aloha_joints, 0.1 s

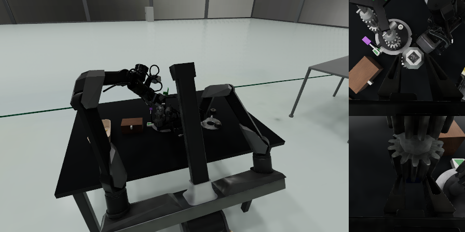R joints 47 114 -54 -51 20 -31, 322 80 76, 26 91 -31, 96 -27 2, 22. L joints -52 79 -81 31 8 23, 315 86 245, 36 -60 -72, -86 -51 -1, 34. Camera -512 246 680, 81 -25 -53, -29 -96 0
[-0.912, 1.375, -1.416, 0.534, 0.134, 0.395, 0.36, 0.818, 1.987, -0.939, -0.889, 0.351, -0.546, 0.23]

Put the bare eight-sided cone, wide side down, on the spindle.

[-0.895, 1.368, -1.377, 0.501, 0.114, 0.408, 0.24, 0.819, 1.987, -0.939, -0.889, 0.352, -0.547, 0.00]
